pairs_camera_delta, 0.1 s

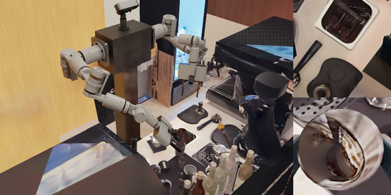R 181 264 1656, 70 64 33, -15 57 -81, 61. L 256 -19 1791, -5 94 35, -97 -12 19, 78. Base. Camera 1282, 0 -83 -56

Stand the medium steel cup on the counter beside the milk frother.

R: position x=-39 y=-24 z=-14 rotation rx=-0.4 ry=-0.2 rz=-0.2 grip=-41 | L: position x=+0 y=+0 z=+0 grip=-1 | base forward=+0 left=+0 turn_left=+0.0
